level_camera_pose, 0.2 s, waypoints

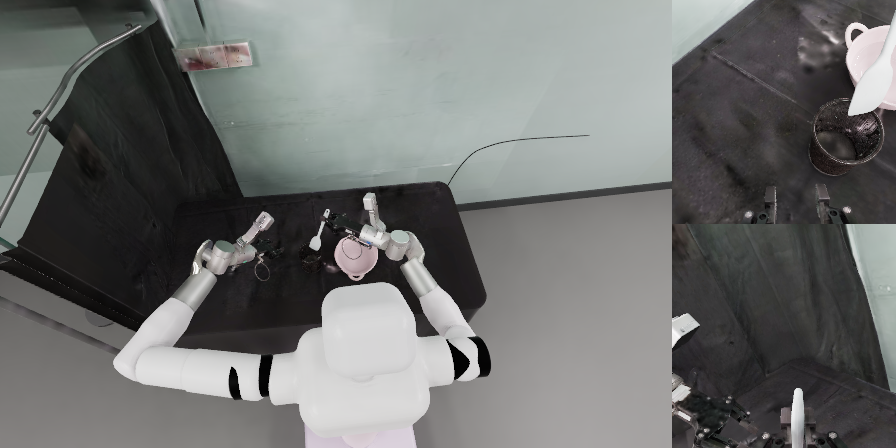R -51 987 651, -90 0 43, 41 32 86, 10. L -226 1099 601, 50 69 52, 72 0 -69, 33. Camera 1271, -1 84 53, 100 1 0
R487747413410500543541532586010 L444775400550569552572500431033

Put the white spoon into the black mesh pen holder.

R485746412409500542540531586000 L444775400550569552572500431034
